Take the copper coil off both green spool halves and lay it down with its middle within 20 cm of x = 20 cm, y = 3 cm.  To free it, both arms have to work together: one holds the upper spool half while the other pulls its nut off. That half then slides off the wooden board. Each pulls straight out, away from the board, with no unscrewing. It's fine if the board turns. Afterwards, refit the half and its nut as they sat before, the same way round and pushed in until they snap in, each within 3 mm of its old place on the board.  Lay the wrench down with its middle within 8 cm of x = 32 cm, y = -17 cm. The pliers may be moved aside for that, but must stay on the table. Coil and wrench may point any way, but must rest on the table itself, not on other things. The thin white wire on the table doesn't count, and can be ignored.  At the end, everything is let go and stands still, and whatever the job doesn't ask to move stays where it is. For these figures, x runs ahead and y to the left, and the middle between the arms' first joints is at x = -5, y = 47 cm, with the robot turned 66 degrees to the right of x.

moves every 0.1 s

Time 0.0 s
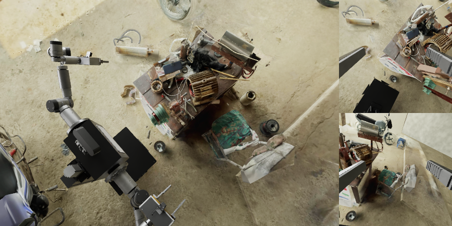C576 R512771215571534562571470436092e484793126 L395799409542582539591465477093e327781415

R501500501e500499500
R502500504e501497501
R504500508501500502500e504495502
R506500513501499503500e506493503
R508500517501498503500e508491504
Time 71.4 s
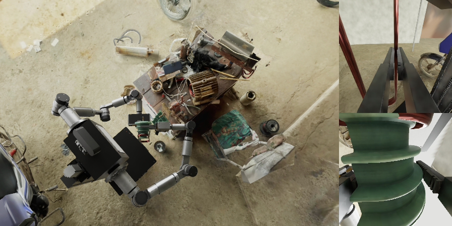C576 R455828307400492498508400500060e526824240 L449863290504504400400494496004e381867347

R499500514
R499500514
R499500512
R504497509500506500490
R509494507500512500490
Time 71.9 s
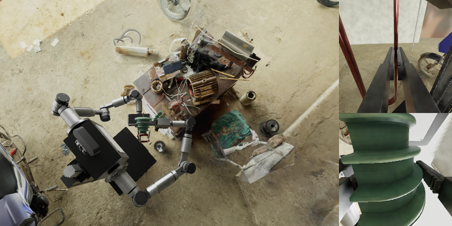C576 R456827314400492504508400498060e525823243 L449863290503504400400494497004e381867347

R511496505500512500490
R510496504500512500490
R511495505500514500490
R511496504500511500490
R510496504500511499490
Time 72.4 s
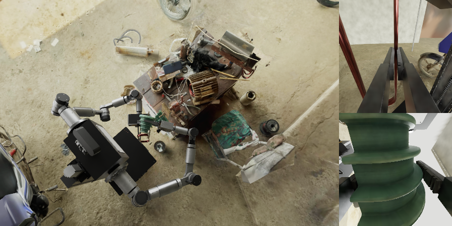C576 R461824316403492524508400496060e532822228 L449863290503504400400494497004e381867347

R511495506500514499490
R511496505500512500490
R510496505500512500490
R511495506500513500490
R511496504500511500490
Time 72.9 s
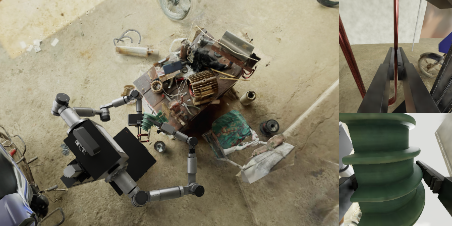C576 R467821320412492547506400495060e537820213 L449863290503504400400494497004e381867347

R509497504500510500490
R508497504500511500490
R509497504500510500490
R508497503500508500490
R506497503500507499490
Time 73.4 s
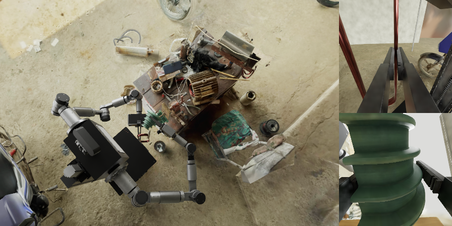C576 R471819322421492561506400494060e538819204 L449863290503504400400494497004e381867347

R506498502500507499490
R506498502500507500490
R505498502500506500490
R504498502500505500490
R504498502500505500490
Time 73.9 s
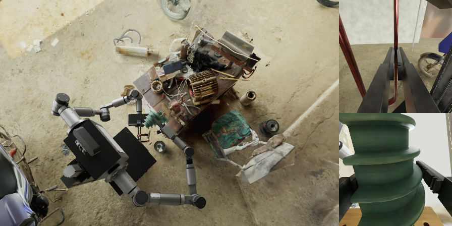C576 R473818323428492569505400494060e538817199 L449863290503504400400494497004e381867347

R503499501501504499490
R503500501501503499490
R503499501500503500490
R503499502500503500490
R503499502500503500490
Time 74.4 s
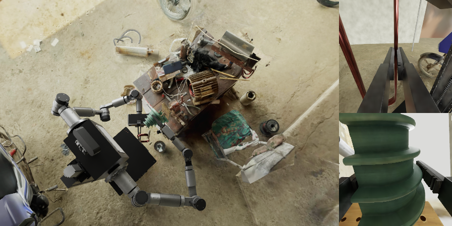C576 R475817324433492574504400493060e538817196 L449863290503504400400494497004e381867347

R503499501500504500490
R503499501500504500490
R503499501500503499490
R503499501500503499490
R503499501500503500490
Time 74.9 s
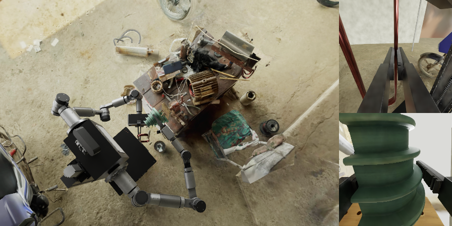C576 R476817324438492578504400493060e538816194 L449863290503504400400494497004e381867347

R502499501500503500490
R502499502500504500490
R502500501
hold
hold
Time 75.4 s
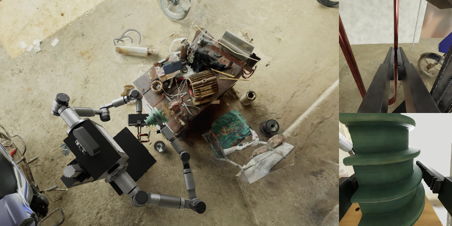C576 R477816325441492580504400493060e538815193 L449863290503504400400494497004e381867348

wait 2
L501502503502500500497e500500503
L502509512506497502497e495502511
L502517524512493503497e487505521
L499523534517491504497e481506530
L495526538520491505497e476504537
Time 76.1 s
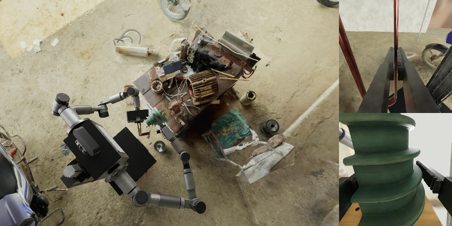C576 R477816325441492580504400493060e538815193 L449870300512524404401491486004e375868357

L489527539521490505497e471503540
L482526536521490505497e466502540
L476526530520492505497e464499539
L471524522517494505497e465496536
L469520515514495505497e466494532
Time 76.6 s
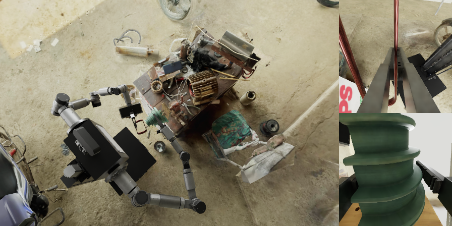C576 R477816325441492580504400493060e538815193 L437883315521557421406491468004e359868376

L470517510511496504497e470493526
L475513506507497503497e477494518
L484508503504499502497e486496510
L494503501e496498504
hold
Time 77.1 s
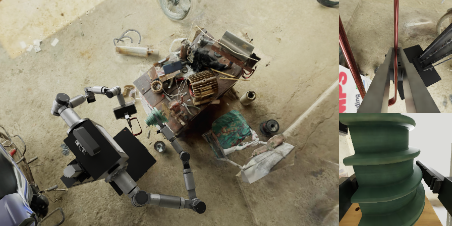C576 R477816325441492580504400493060e538815193 L428888317520565427407490465004e350866383

hold
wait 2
L504504501501499502497e504499500
L513516505505497505497e513497499
L524532511510496507497e525494497
L533545517515495510497e535491495
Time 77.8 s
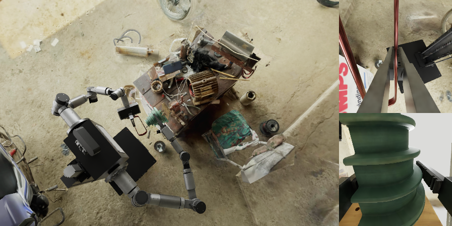C576 R477816325441492580504400493060e538815193 L435898321518574435410486459004e357864382

L537552526520493511497e543486493
L539553536525493511497e546482491
L538548547528493509497e548479488
L537537555530492506497e544477487
L535525559531493504497e540476486
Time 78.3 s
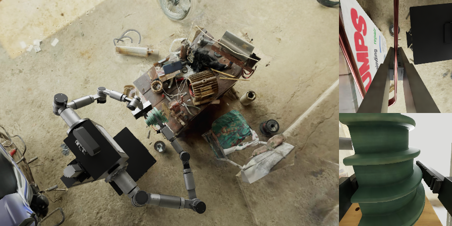C576 R477816325441492580504400493060e538815193 L453922341510596475419493442004e378855378

L531511557528494502497e534478486
L524500547522495501497e524483488
L515497529513497500497e514489493
L506498511505499499497e505496498
L501499502
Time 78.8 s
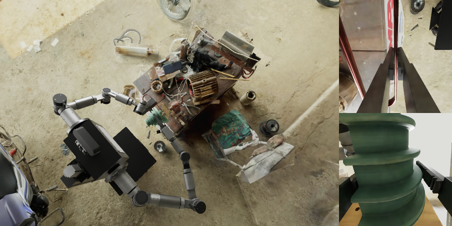C576 R477816325441492580504400493060e538815193 L463924361509599508423512437004e389848373

hold
hold
hold
L504504503
L507507506
L508508508
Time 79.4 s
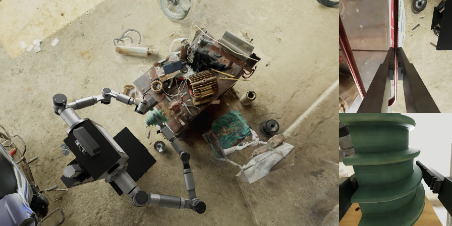C576 R477816325441492580504400493060e538815193 L465926363509599509423512437004e390847372

L509508507
L510508506
L510508506
L509507507
L506505505
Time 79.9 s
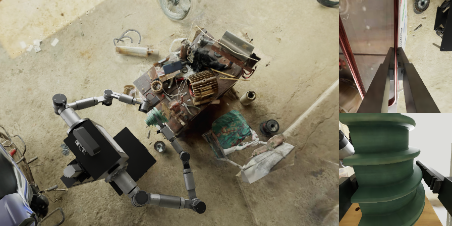C576 R477816325441492580504400493060e538815193 L469931366509599508423512437004e393846368

L506507503
L505511504
L503507502
L501503499
L501504499
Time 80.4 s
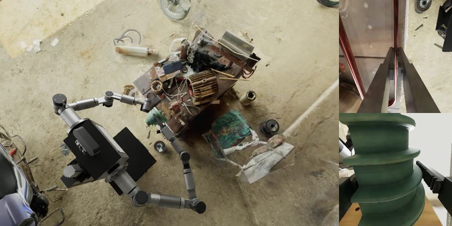C576 R477816325441492580504400493060e538815193 L471934368509599508423512437004e395845366

L500504499
L500503499
hold
hold
L500500500500500501528
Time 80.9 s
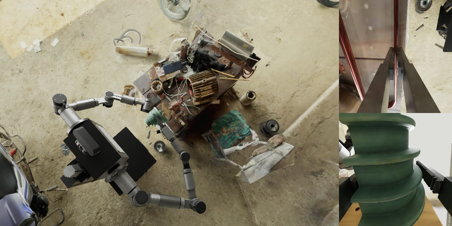C576 R477816325441492580504400493060e538815193 L472935368509599509423513437004e395845365

L500500500500500500528
L500500499500500500520
L499500501500500500507
hold
hold
